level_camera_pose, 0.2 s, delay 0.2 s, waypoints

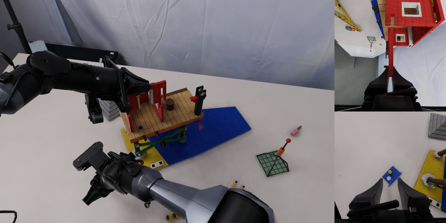R -169 677 287, -35 88 31, 64 -2 77, 37. L -57 447 420, 80 50 32, -37 0 93, 5. Camera 734, 0 79 61, 100 0 0
R458669322465588531564498577037 L486612355580550532463500593005

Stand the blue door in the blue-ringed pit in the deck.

R456670323463587532564499577036 L486612355580550532463501593000
